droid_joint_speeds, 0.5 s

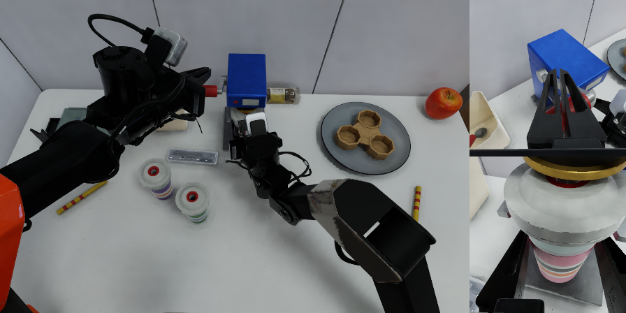R joints 41 132 -68 -50 -25 6, 479 -12 81, 94 25 -22, 26 -97 0, 52. L joints -30 107 -85 -9 -5 1, 453 65 270, 80 -54 -26, -56 -83 0, 3. Camera 56 0 656, 50 2 -86, 3 -100 0

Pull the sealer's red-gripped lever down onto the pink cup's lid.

[-0.04, 0.06, -0.14, 0.08, 0.04, -0.01, 0.87, 0.00, 0.00, 0.00, 0.00, 0.00, 0.00, 0.98]
